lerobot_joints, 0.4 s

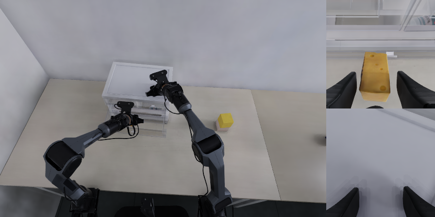R joints 22 119 -113 1 40 0, 513 -7 243, 65 36 -67, 49 -87 0, 50. L joints -36 99 -62 32 32 -52, 381 127 132, 56 -2 -83, -5 -100 -1, 46. Camera -105 -49 1016, 53 0 -84, 5 -100 3
{"right_j1.pos": 21.9, "right_j2.pos": 119.1, "right_j3.pos": -112.7, "right_j4.pos": 0.7, "right_j5.pos": 39.7, "right_j6.pos": -0.1, "right_grip.pos": 51, "left_j1.pos": -36.3, "left_j2.pos": 98.7, "left_j3.pos": -61.9, "left_j4.pos": 31.8, "left_j5.pos": 32.2, "left_j6.pos": -52.4, "left_grip.pos": 47}

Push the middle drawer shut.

{"right_j1.pos": 22.0, "right_j2.pos": 119.9, "right_j3.pos": -112.4, "right_j4.pos": 0.8, "right_j5.pos": 40.7, "right_j6.pos": -0.1, "right_grip.pos": 51, "left_j1.pos": -36.1, "left_j2.pos": 88.6, "left_j3.pos": -59.5, "left_j4.pos": 21.4, "left_j5.pos": 31.0, "left_j6.pos": -35.0, "left_grip.pos": 48}
